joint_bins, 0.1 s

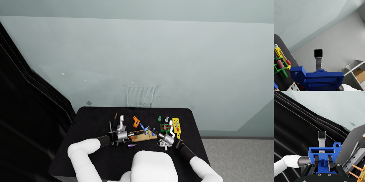R joints 34 36 -60 -69 101 14 55, 481 -34 197, 34 90 26, 55 4 -84, 20. L joints -68 41 113 -74 -126 0 -57, 458 7 182, 21 -97 9, -54 -4 84, 67. Camera -79 65 1197, 70 2 -71, 5 -100 3

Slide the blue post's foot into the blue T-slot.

128 128 128 128 128 128 128 0 128 128 128 128 129 127 128 103
